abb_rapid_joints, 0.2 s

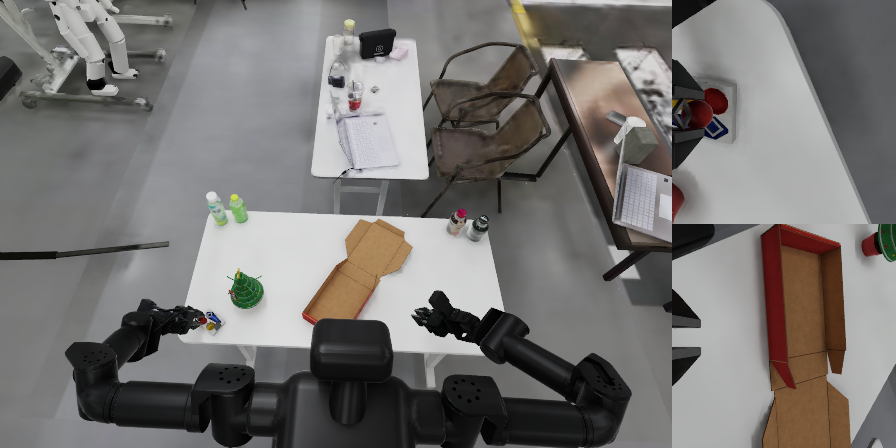R joints -63 -91 99 -128 -56 15 11, 343 -245 157, 41 58 -71, 82 -58 0, 15. L joints -48 90 -92 -86 166 23 18, 335 509 60, 36 -23 -91, 85 -33 42, 23. Camera -103 28 1376, 55 1 -84, 3 -100 1
T_ROB_R: MoveAbsJ [-62.8,-90.9,98.7,-127.6,-56.3,15.1,11.2], vmax, fine, tool0;
T_ROB_R: g_MoveTo 15.2;
T_ROB_L: MoveAbsJ [-47.5,90.0,-92.3,-86.4,166.0,22.7,17.5], vmax, fine, tool0;
T_ROB_L: g_MoveTo 22.8;

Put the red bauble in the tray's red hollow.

T_ROB_R: g_MoveTo 15.7;
T_ROB_L: MoveAbsJ [-46.8,88.3,-93.0,-84.8,165.7,22.6,16.4], vmax, fine, tool0;
T_ROB_L: g_MoveTo 11.2;
